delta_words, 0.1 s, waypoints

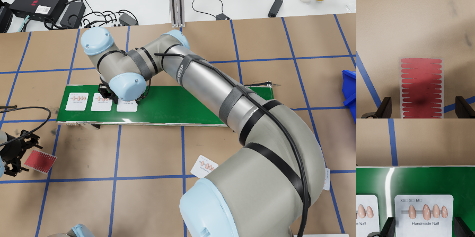R -224 730 396, 0 100 0, 100 0 -5, 77. L -551 768 199, 0 100 0, 34 0 94, 79. Camera 811, -5 91 40, 100 5 0

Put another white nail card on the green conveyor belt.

R up 12 near 1 tipaway 0 open 6 L right 0 tipaway 0 close 1
